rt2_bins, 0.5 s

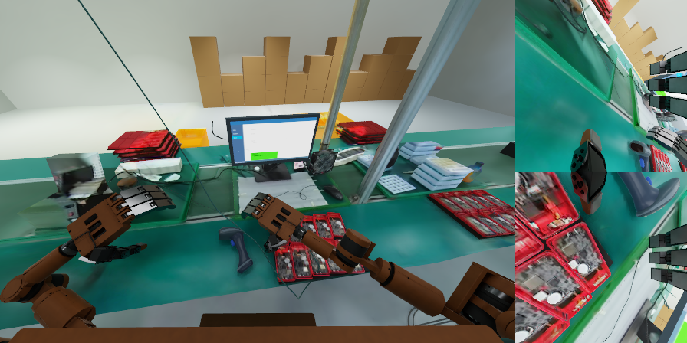R 469 -34 36, 3 -6 -100, -100 2 -3, 114, tips -128 -31 147, -226 -162 111, -203 -194 107, -176 -221 94. L 440 424 116, 33 -1 -94, 94 1 33, 121, tips -132 38 143, -217 178 106, -191 208 105, -162 233 93. Base. Camera 83 -2 672, 79 0 -61, 0 -100 0

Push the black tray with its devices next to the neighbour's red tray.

0 128 127 125 128 128 128 0 128 128 128 128 128 128 128 128 128 128 128 128 128 128 128 128 128 128 0 128 128 128 128 128 128 128 128 128 128 128 128 128 128 128
